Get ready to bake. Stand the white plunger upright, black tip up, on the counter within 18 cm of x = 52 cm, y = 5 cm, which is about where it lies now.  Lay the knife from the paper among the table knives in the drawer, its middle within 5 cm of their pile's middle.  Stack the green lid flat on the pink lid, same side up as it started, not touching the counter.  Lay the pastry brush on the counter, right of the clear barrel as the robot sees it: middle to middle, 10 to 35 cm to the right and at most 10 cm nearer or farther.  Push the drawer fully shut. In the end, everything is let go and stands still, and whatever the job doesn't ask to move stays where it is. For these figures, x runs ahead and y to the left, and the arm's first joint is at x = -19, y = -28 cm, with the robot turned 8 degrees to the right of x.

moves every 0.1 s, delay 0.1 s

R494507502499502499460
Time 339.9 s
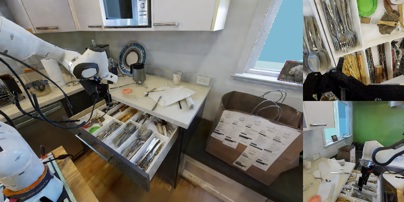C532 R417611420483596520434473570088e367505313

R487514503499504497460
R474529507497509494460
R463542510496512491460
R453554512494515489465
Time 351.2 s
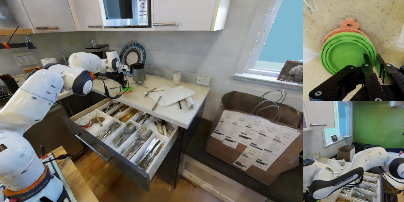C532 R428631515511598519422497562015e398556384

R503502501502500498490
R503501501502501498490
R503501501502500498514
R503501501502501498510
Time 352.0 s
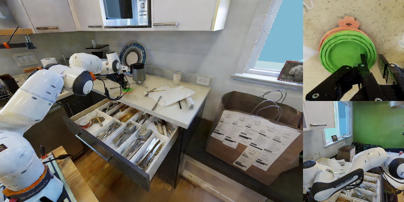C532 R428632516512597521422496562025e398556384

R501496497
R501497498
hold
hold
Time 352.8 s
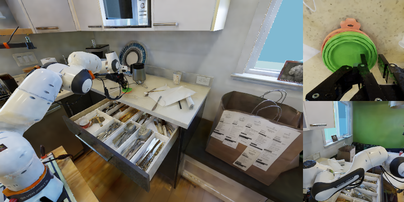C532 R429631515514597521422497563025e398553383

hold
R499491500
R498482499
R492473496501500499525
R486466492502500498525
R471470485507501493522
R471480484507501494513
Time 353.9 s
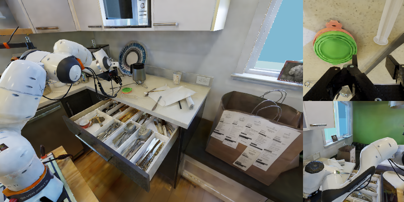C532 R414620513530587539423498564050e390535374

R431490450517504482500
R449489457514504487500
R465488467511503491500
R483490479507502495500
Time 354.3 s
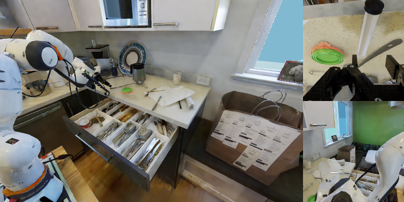C532 R397619503545575549425501566050e378524366

R494493489504501497500
R499495495
R500496499
R498497501
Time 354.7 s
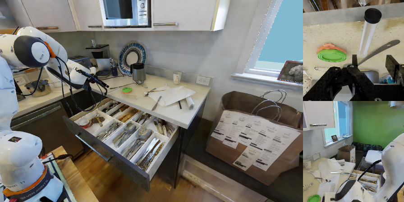C532 R395618499548571551427500568050e375521362

R497496502
R496497502
R497497502
R499498501
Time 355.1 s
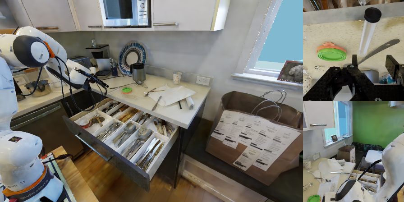C532 R394617499548571552426500568050e375521362

hold
hold
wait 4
R501511502
R502521503
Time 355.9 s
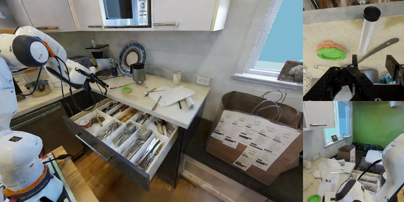C532 R394617499548571552426500567050e375521362

R503534504500501501500
R504545506500502501500
R503543507
R502537509
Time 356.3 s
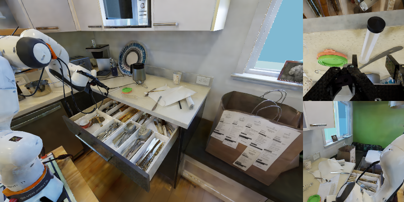C532 R395626498548571551427501568050e375523365

R501527512
R501520513
R501512513
R501508512
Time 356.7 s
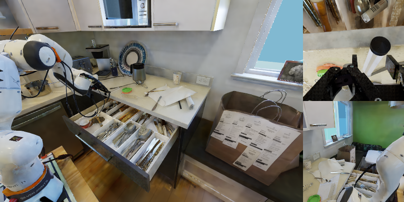C532 R396633498549571551427501569050e375526368

R500505511
R500503510
R500504509501500500460
R500504509501500500460
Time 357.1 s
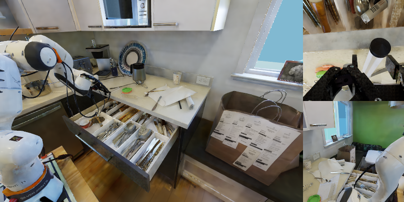C532 R396633499549571551427500569049e375526369

R500504508500500500460
R500504506500500500462
R500502504500500500473
R500501501500500500481
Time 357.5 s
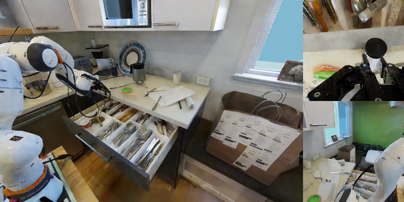C532 R396634501549571552427500569019e375528370

R500501499499500500481
R500501498499500500481
R500501498
R500501498
R500501498
R500501498
R500501498
R500501498
R500501498
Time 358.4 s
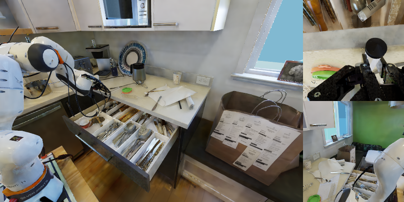C532 R396634502549571552427500568019e375528371

R500501498
R500501498
R500501498
R500501498
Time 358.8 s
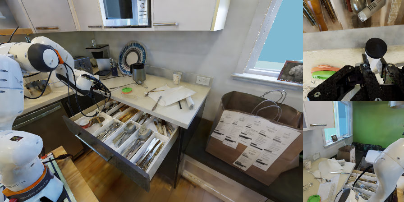C532 R396634502548571551427500568019e375528371

R500501498
R500501498
R500501498
R500501498
R500501498
R500501498
R500491498
R500481498
R501472498500502502490
R503464499500503503490
R505459499500507510490
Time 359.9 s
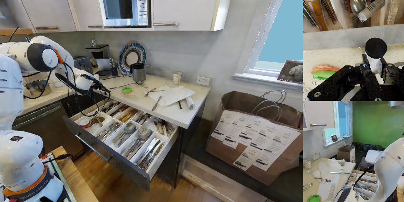C532 R395632501547573549428499570019e376527369

R507458500500511516490
R510456501499516524490
R513455503498519528490
R514453505498520531490
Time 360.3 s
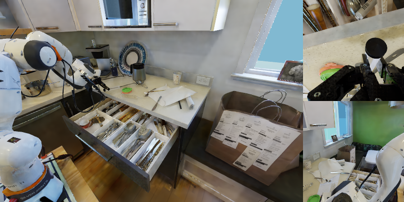C532 R396624500538582542439489578019e378524366

R514453507498521533490
R514457508498520532490
R514462509498520531490
R513470510499517526490
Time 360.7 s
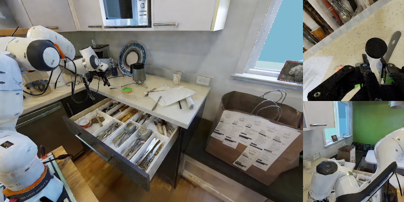C532 R400614500515593532464475590019e383524364

R511478511499514522490
R509485512499514522490
R508488512498516524490
R509488512498519529490
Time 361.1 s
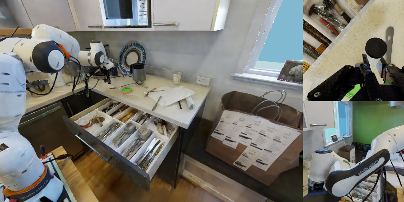C532 R401610500494596529488471595019e389525365

R511487512497521532490
R513487512497523534490
R514486512496524535490
R514487512496525536490
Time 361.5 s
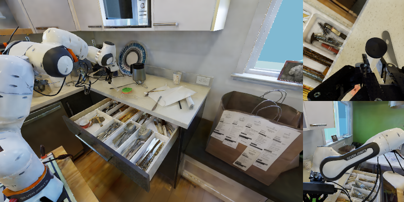C532 R402609501468590529516475596019e396530367

R513487512496525537490
R513488511496523534490
R513488510495521531490
R511488509496517524490
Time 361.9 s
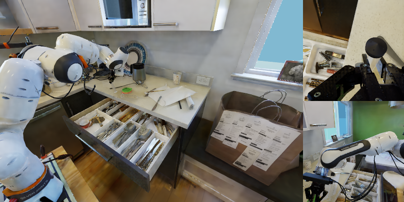C532 R404609502447578534541488590019e403534367

R509488508496513518490
R507487507497509511490
R506487505498506506490
R506487504498504503490
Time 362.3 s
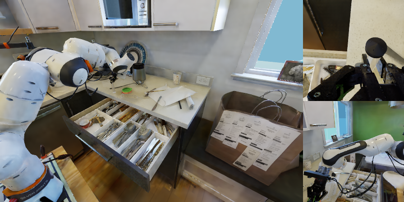C532 R405609503438568539552498586019e407537367

R506487504499503502490
R508488503499503502490
R508489503499503501490
R508491502
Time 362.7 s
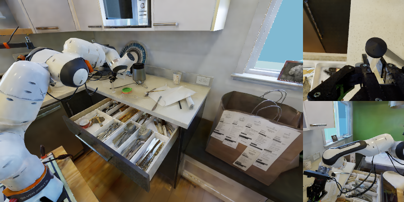C532 R406608504438567540554499584019e407537367

R506494501
R503498500
hold
R499503500
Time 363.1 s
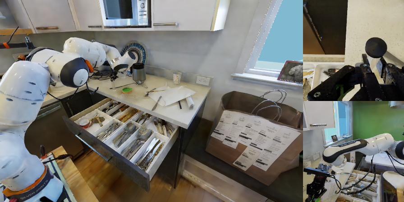C532 R407605504438567541555500584019e408537367

R499503500
R500502500
hold
hold
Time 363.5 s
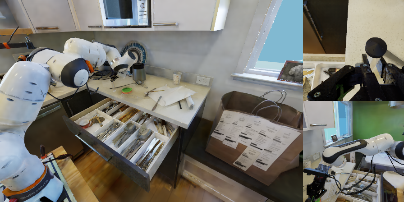C532 R407606504438567540554500584019e408537367

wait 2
R500504500
R500507500
R500510500
R500512500
R500513500
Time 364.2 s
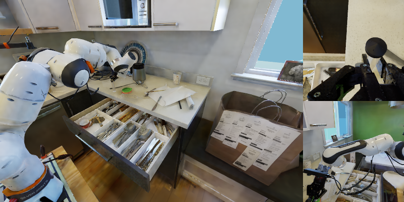C532 R407608504438567540554501584019e408538367

R500513500
R501510501
R501507501
R501504501
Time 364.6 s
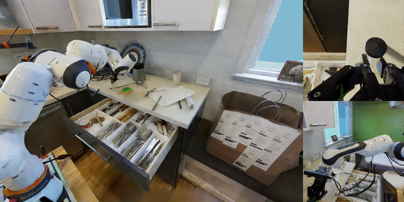C532 R407610504437567539554502584019e409539368

R501503501
R501503501502500498540
R501503501502500498540
R501503501501500498540
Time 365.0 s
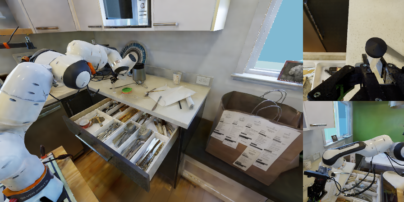C532 R407610504437567539554501584029e409539368

R500503500501500499536
R499502500500500499527
R499502500500500499517
R500500499500500500508
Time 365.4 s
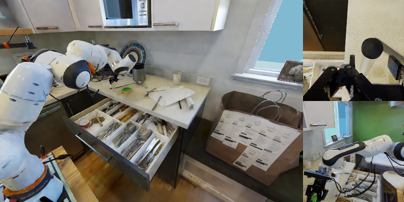C532 R407611504438567540554500584061e409539368

hold
hold
hold
hold
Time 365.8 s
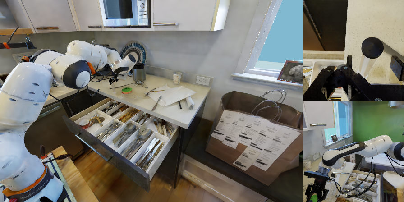C532 R407611504438568540554500584065e409539368

R499498499
R499498499
R498498499
R499498499
R499498499
hold
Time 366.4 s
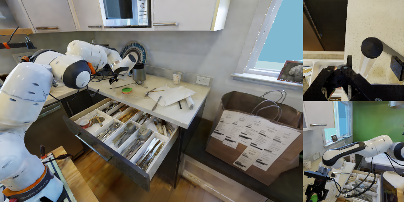C532 R407611504438567540554500584065e408538368

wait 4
R505494495
R512487491
R524473483
R535460475
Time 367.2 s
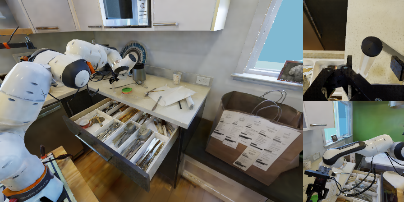C532 R409609503438568540554500584065e408536366

R529465461497502497500
R519474449494504494500
R495497436489506490500
R474516425485508487500
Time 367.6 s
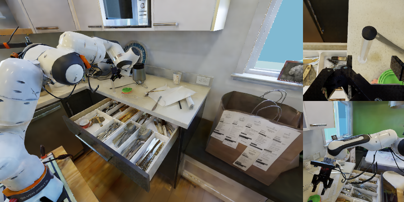C532 R418600491442572539556500583065e405528359

R462530419483510484500
R460538416483512481500
R462547417482512479472
R465553420482512478472
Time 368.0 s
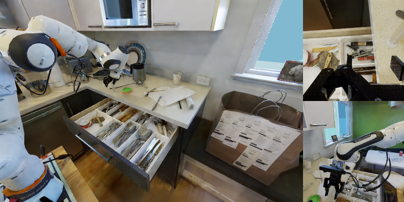C532 R406609471454584530563506578062e392516347

R469561428482513477475
R472566435482513476486
R474571445483512477495
R475574454484511478500
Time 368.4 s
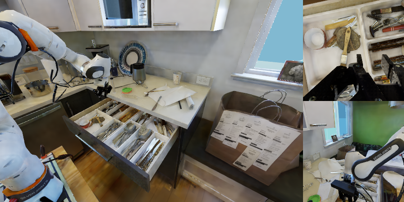C532 R397628449477596516573507568037e380510340

R477570465486509481500
R479565474488508483500
R483551487492506488500
R487541497495504491500
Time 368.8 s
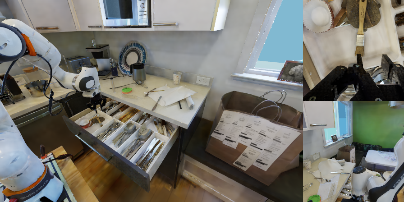C532 R392647436496600501580503560037e379510342

R492525506499502495500
R495514511
R496507514
R496504514
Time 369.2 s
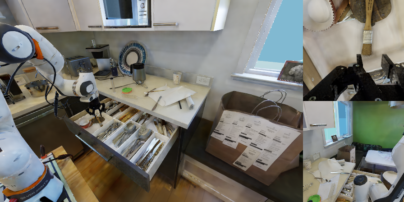C532 R391652433499600498582502558037e380512345

R495503514
R494503512
R495503510
R496502507
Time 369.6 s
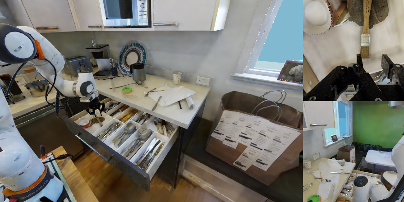C532 R390653436501600500581500559037e381512346

R498501504
hold
hold
hold
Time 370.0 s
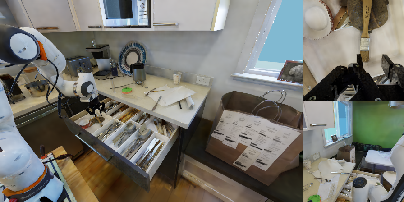C532 R389654437500600500581500559037e381513347

R501499499
R501499498
R502499498
R502499498
R502499498
R501499499
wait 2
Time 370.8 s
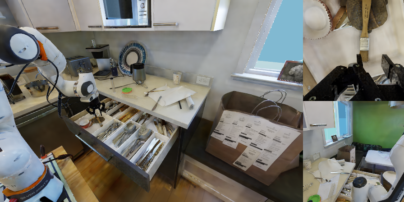C532 R389653437500600500581500559037e382513348

hold
R500510499
R500521499
R499540500
R498557501
R497559501
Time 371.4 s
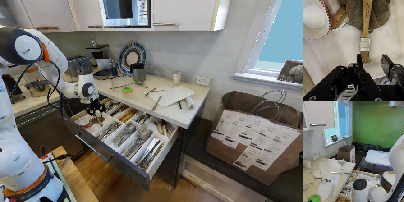C532 R390659437501600500581499559037e384515351

R496555502
R496542504
R498530506
R499518507
